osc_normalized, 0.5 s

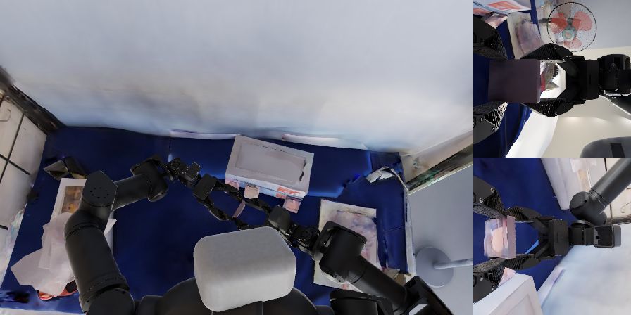R 309 -2 199, 43 75 -51, 86 -50 -1, 56. L 313 4 164, -49 -85 -17, -86 50 -1, 55. Camera 66 7 1240, 38 1 -93, 5 -100 1

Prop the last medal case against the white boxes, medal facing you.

[0.000, 0.006, 0.008, 0.005, 0.001, -0.001, 0.70, -0.004, -0.001, 0.000, 0.000, 0.000, 0.000, -0.68]
